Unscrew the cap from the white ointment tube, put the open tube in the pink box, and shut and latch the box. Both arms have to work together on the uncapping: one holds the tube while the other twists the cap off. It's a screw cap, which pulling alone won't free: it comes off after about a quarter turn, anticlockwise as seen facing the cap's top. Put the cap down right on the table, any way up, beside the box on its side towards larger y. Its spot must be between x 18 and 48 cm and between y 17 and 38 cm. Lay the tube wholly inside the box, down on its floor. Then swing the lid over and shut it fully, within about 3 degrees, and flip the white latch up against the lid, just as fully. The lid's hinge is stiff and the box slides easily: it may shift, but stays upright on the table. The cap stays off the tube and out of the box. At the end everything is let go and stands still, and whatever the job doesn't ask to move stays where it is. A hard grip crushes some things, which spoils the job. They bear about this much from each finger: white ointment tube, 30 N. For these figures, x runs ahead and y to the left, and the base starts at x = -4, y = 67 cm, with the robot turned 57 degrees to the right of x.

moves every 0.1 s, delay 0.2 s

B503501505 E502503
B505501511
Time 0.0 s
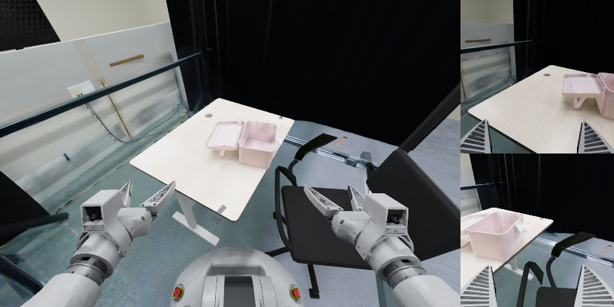C544 R575609324503537593600499497119e552558164 L443605325500534594600499501119e441554162 E500544

B507501516
B509502519
B511502520
B512502520
B512503520
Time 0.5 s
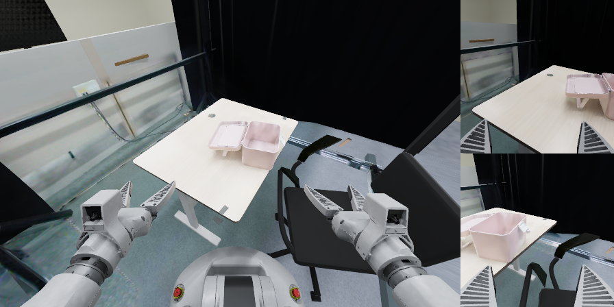C544 R575609325502537593600499498119e552558165 L442605325499534594600499501119e442554162 E500544

B512503520
B512503520
B512503520
B512503520
B512504520
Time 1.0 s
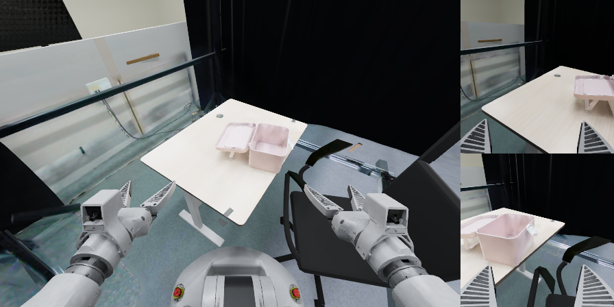C544 R573611323503537593600499497119e550560163 L441607324500534594600499501119e440556161 E500544

B512504520
B512504520
B512503520
B512503520
B512503520
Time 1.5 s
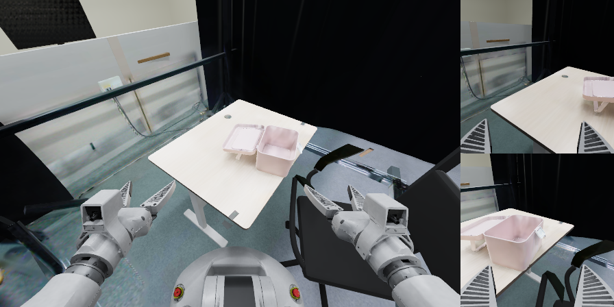C544 R573609325502537593600499498119e552558165 L441606325499534594600499502119e441554162 E500544

B512503520
B512503520
B512503519
B512503519
B512503520
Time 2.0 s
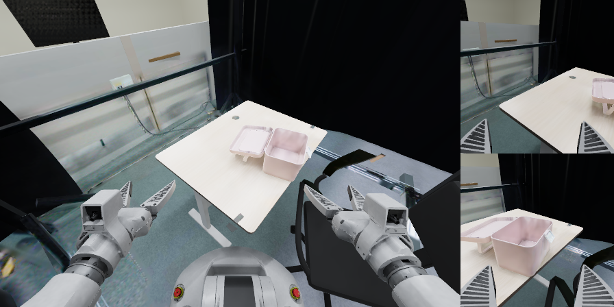C544 R574611322503537593600499497119e550560162 L441607324500534594600499500119e439556161 E500544

B512503520
B512503520
B512503520
B512503520
B512503520
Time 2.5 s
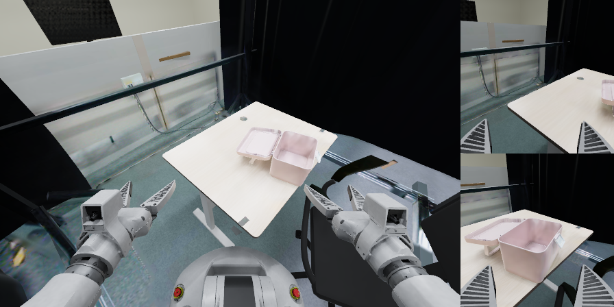C544 R573609326503537593600499497119e549557166 L441605328500534594600499500119e438553164 E500544

B512503520
B512503520
B512503520
B512503520
B513503520
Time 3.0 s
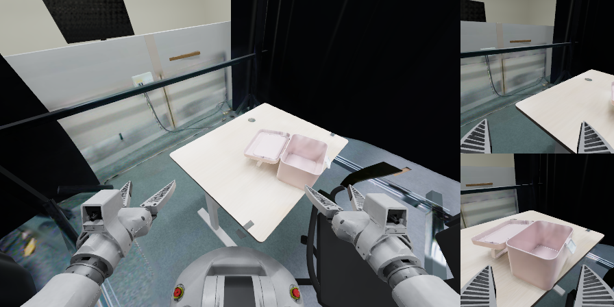C544 R572609324502537593600499498119e551558163 L440606324499534594600499502119e440554160 E500544

B513503520
B513503520
B512503520
B512503519
B512503519
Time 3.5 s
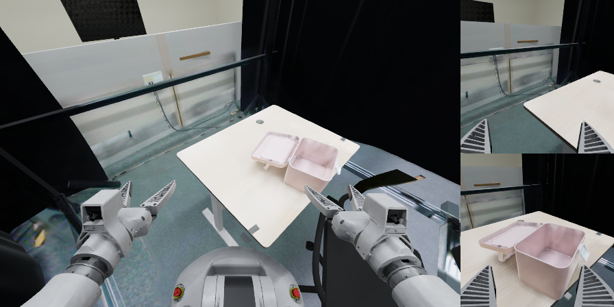C544 R572609327503537593600499497119e549558167 L440605329500534594600499501119e438554165 E500544

B512503519
B513503520
B513503520
B513503520
B512502520
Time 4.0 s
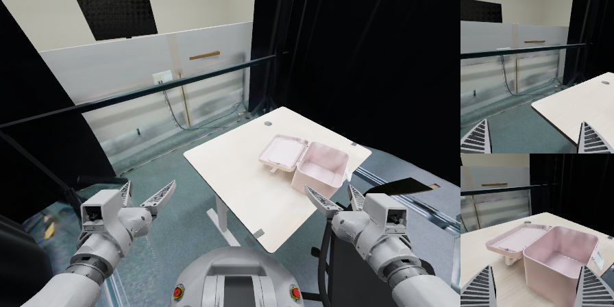C544 R574609326502537593600499498119e552558165 L442606326499534594600499502119e441554162 E500544

B512502520
B512502520
B512503520
B513503520
B513503520
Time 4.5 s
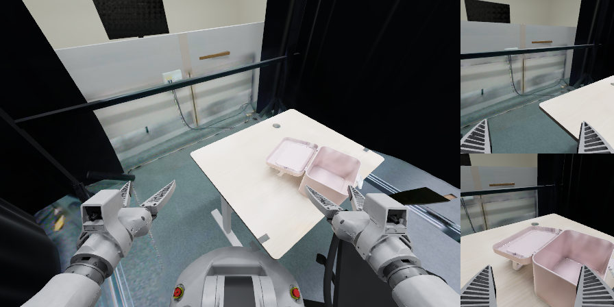C544 R573608327502537593600499499119e551557166 L440605326498534594600499502119e441553163 E500544

B513502520
B513502520
B512502520
B512502520
B512503520
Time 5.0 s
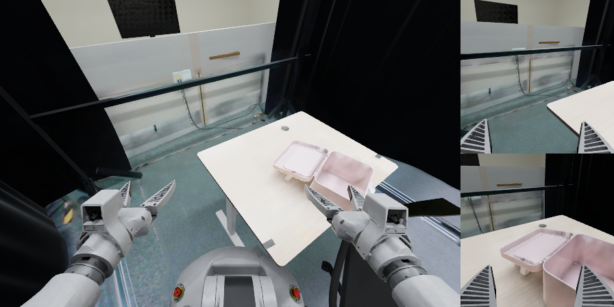C545 R574609325503537593600499498119e551558165 L442606326499534594600499501119e440554163 E500544

B512503520
B513503520
B513502520
B513502520
B513502519
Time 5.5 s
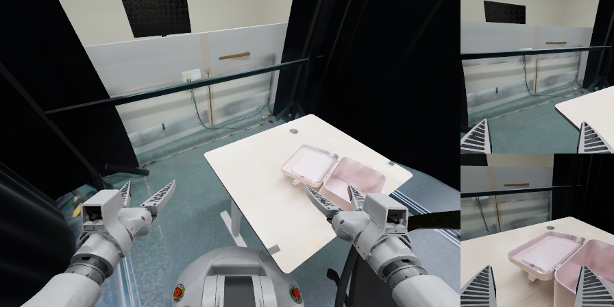C544 R573608326502537593600499499119e551557166 L440605326499534594600499502119e441553162 E500544

B513502519
B510502514
B508501508
B505501504
hold
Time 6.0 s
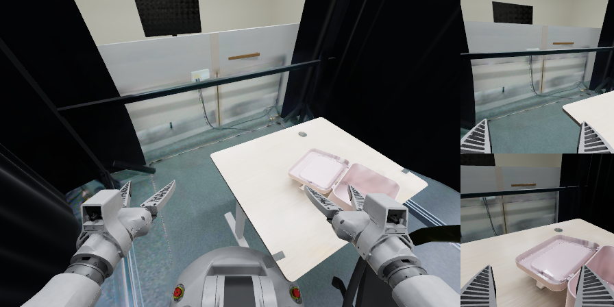C545 R569611325503537593600499497119e546560165 L437607326500534594600499501119e435555163 E500544

hold
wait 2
R515499503500497493493
R529498505500495487493
R520499504500496491500
R519499505499495491492
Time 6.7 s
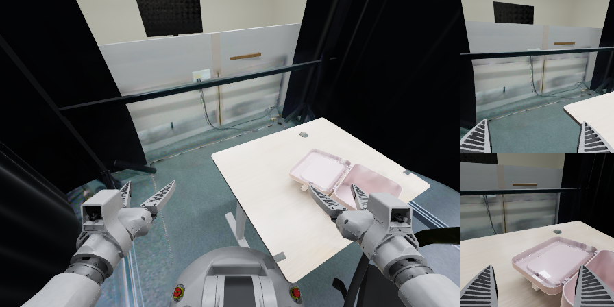C545 R574610325504537593600492499113e549561165 L437607326500534594600499500119e435555163 E500544

R528500506497493486492
R532500508496491485488
R532500508495491485493
R532500508494491486488
R532501508492490487492
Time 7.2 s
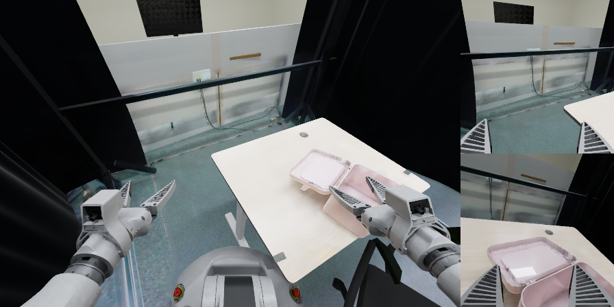C545 R589610328502541591595470511097e562569168 L437607326500534594600499500119e435555163 E500544

R518501506495494493500
R518501506494495496492
R528503506490493495492
R524501506492494495500e543500521
R522501507491496499493
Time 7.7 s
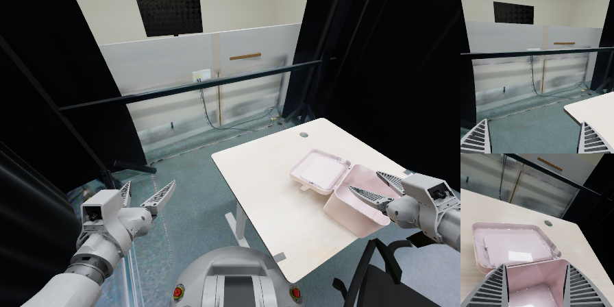C545 R603611330498552585587458527080e581573176 L437607326500534594600499500119e435555163 E500544

R529504506487497502492
R524501507490498501500
R523500507490500504492
R527503506487502508492
R531502508486505509488
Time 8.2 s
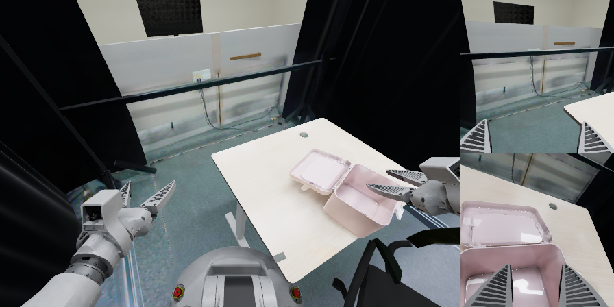C545 R615612332494565575584463539069e601573189 L437607326500534594600499500119e435555163 E500544

R529501509487507510492
R529501509489509510488
R530501508489510509492
R530502508489511508495
R531503508489511508500
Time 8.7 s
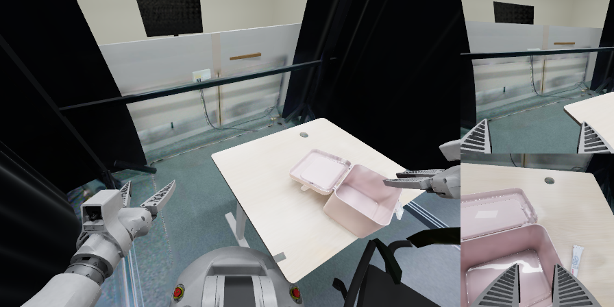C545 R631615335488580558593489534046e619567212 L437607326500534594600499500119e435555163 E500544

R533503508491512506500
R532503508492511503500
R525502507494509502500e508481522
R521501507497506500500e506483515
R520504503497504499500
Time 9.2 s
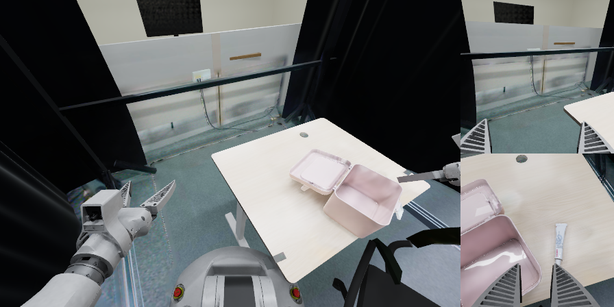C545 R646618338489588546599504515043e626559229 L437607326500534594600499500119e435555163 E500544

R516505503498503499500
R513503503499503499500
R510501504
R508501503499502500500
R506501503
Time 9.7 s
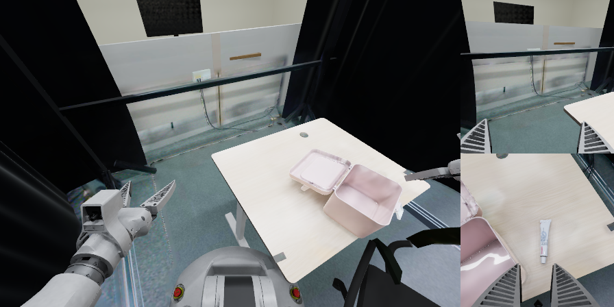C545 R654619339493590544600504508043e628554234 L437607326500534594600499500119e435555163 E500544

R505500502
R505501501500501500500
R504501501
R505501502500501500500
R503501502
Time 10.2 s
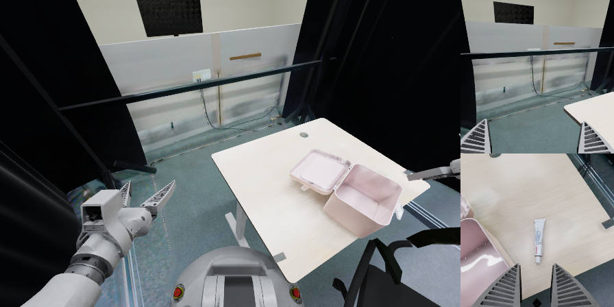C545 R657620340494590543600504506043e628553236 L437607326500534594600499500119e435555163 E500544

R501499502
Re501495500
hold
R502502499
hold
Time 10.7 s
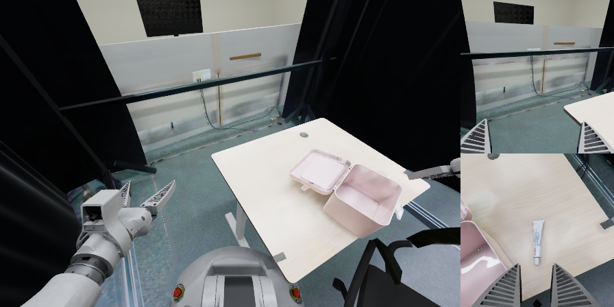C545 R658620340494590543600504505043e628552236 L437607326500534594600499500119e435555163 E500544

hold
hold
hold
R497510511498500499500
R495520522497501499500
R499508522
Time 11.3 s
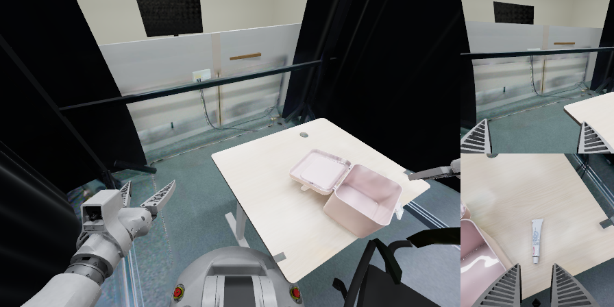C545 R659620340495590543600504505043e628552236 L437607326500534594600499500119e435555163 E500544

R503501522500500498500
R499511519498500499500
R503507519499501498500
R502494526502501498500
R500496524
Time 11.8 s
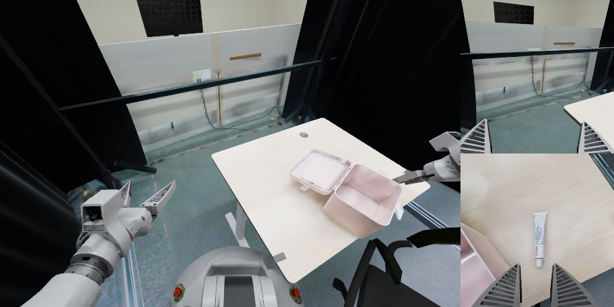C545 R656633345495594534600504504043e628548245 L437607326500534594600499500119e435555163 E500544

R498494525502500499500
R498500520500500500500e493519522
R497496525e491521523
R491509518500501501500
R495516510497501500500
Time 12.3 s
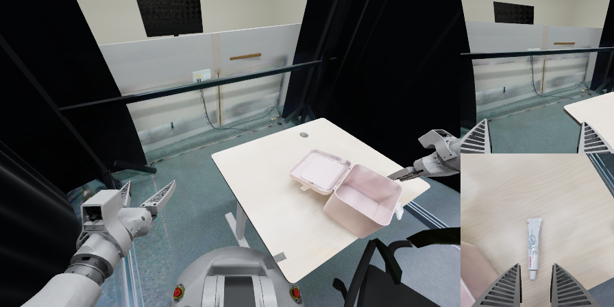C545 R657637352498595532600501503043e627552255 L437607326500534594600499500119e435555163 E500544

R496512510
R497506511499501500500
R499509505
R497505506
R499506503499501500500
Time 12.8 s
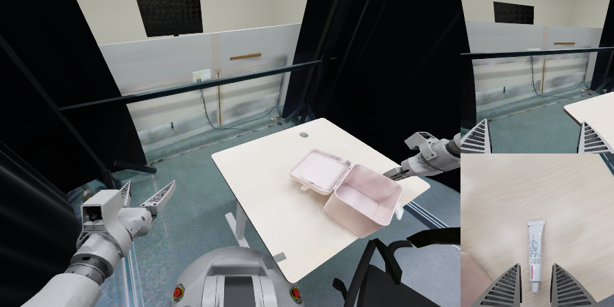C545 R657644355499596529600500502043e623558262 L437607326500534594600499500119e435555163 E500544

R499506503
R498504503
R499504501498500500500
R500505501
R498501505
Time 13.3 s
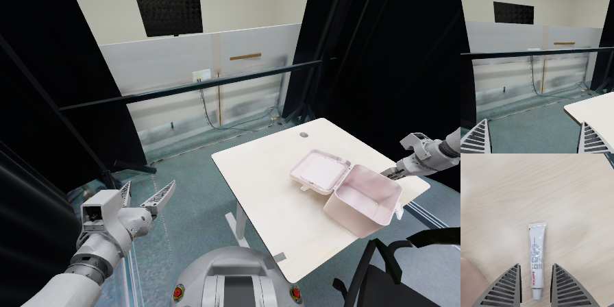C545 R656647357500596527600500502043e622560265 L437607326500534594600499500119e435555163 E500544

R499501502
hold
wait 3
R500507502500500500495
R500513503500500500495
R499513505500500500495
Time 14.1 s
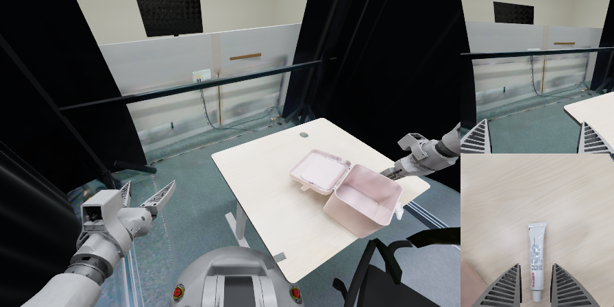C545 R656649358500597526600500501042e621561268 L437607326500534594600499500119e435555163 E500544

R499510505
R499507505
R500506503
R500505503
R500505502
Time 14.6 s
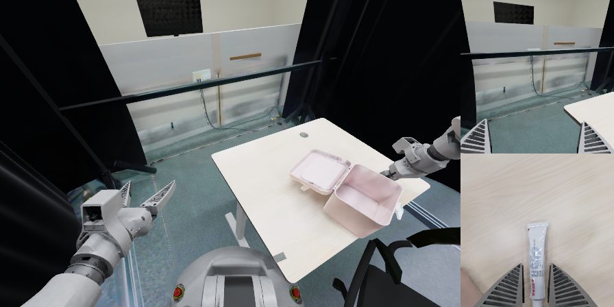C545 R656654359500597526600500501036e618563270 L437607326500534594600499500119e435555163 E500544

R501505503
R501505502
R500503503
R500502502500500500495
R500500501500500500495
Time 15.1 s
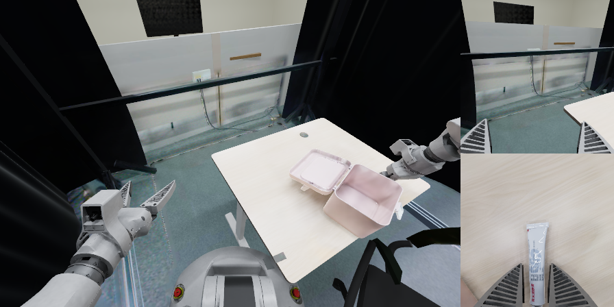C545 R656657360500597526600500501036e617564271 L437607326500534594600499500119e435555163 E500544

R499500501500500500492
R500500500500500500492
R500500500500500500492
R500500500500500500492
R500500500500500500495
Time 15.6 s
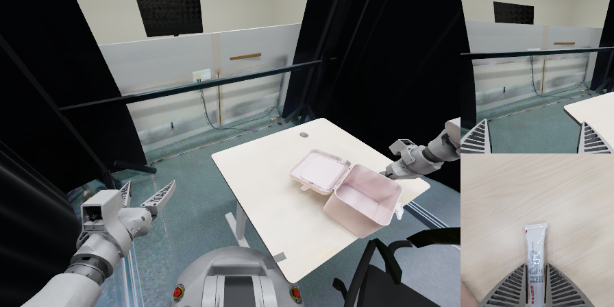C545 R656657360500597526600500501025e617565272 L437607326500534594600499500119e435555163 E500544

R500500500500500500495
R500500500500500500506
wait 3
R502485498501501500500
R503470495502502500500
R505475493
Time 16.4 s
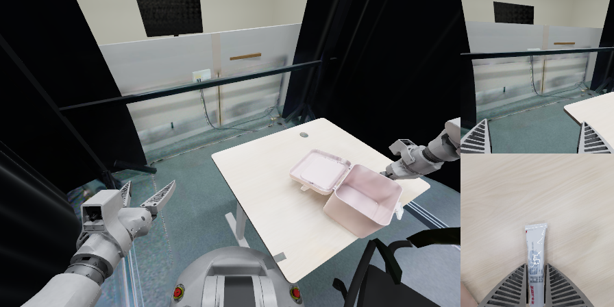C545 R655656361500596526600500501024e617564271 L437607326500534594600499500119e435555163 E500544

R505477490501502500500
R504469493503504500500
R506478491502503499500
R504481488502503500500
R504472490503505500500 Le494499500
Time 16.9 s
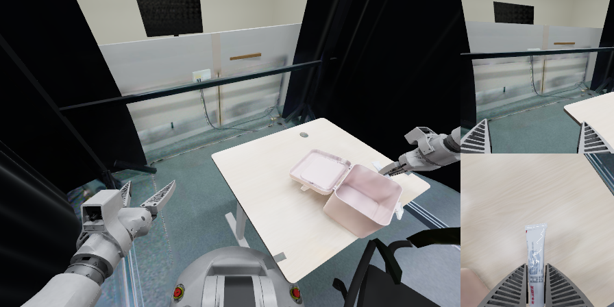C545 R657641360500595532600501497024e622559265 L437607326500534594600499500119e435555163 E500544

R505482488501504499500 Le494498500
R501483487501504500500 L510500500503503504500
R500473489503505501500 L519499500505506508500
R501483488501503500500 L517500500504506507500
R497487487501504501500 L517500500504506507490
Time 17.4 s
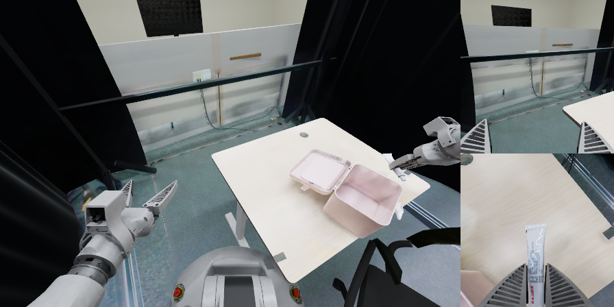C545 R658627359502592539599502489024e625556259 L440607327501532595600502498119e433555163 E500544

R488480491503506505500 L522500500506507510490
R484486486501506506500 L526500500507509511491
R481490486500506507500 L528500501507509511500
R475495487500507509500 L529499501507510512492
R471497488500507510500 L530498501508510513494
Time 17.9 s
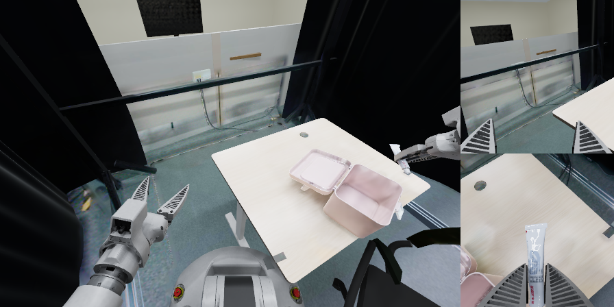C545 R652614357498589546597512481024e628550251 L451607327509523597597519486106e427556165 E500544

R468500489500507510500 L531498501508510513491
R466498492501506511500 L532499502508510512494
R480500495501504507500 L519498501505506507500
R480500495501504506500 L519498501505506507494
R469496497502505509500e500505480 L525498501507509511494
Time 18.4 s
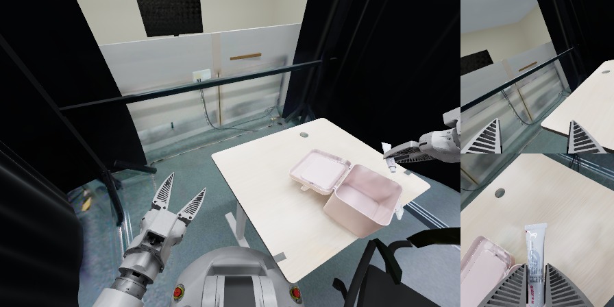C545 R636610354488586549591529471024e628553245 L465607327521515597588541475092e421561169 E500544

R478501495500504507500e500502484 L519498501505507508500
R478506492499504507500 L519498501505506507495
R469500495502505509500 L525498500507508510494
R476500496501504507500 L519498500506507508500
R475502495501504507500e499503480 L520498501506507508494
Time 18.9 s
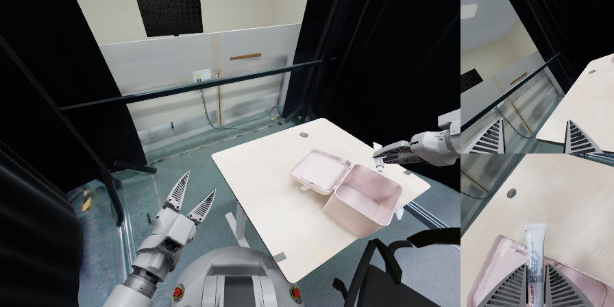C545 R624609353480583553584542465024e627556237 L475607327530510595577556469081e418565173 E500544

R468500497502505508500e498505476 L525498501507508510494
R473505494500504507500 L520498501505506507500
R475503494501504507500 L519498501505506508495
R468501496502505509500 L525499500507508511494
R474501496501504507500e497502481 L520499500505507508500
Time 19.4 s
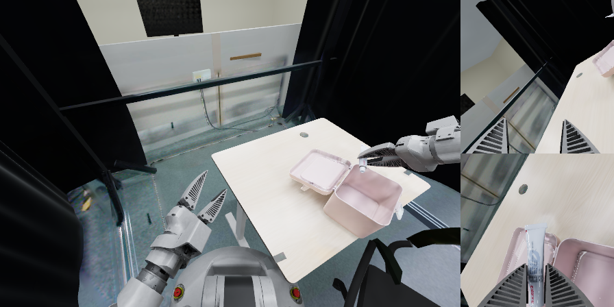C545 R611609352474578557575553460024e625560228 L485606328540506591564569467072e415570178 E500544

R474503496501504507500e497500480 L520498500505507508494
R466503495502504509500 L526499500507509510494
R472503495501503507500 L520499500506507508500
R473502496501504507500 L520499500506507508495
R467502496502505509500 L526499499506509510495
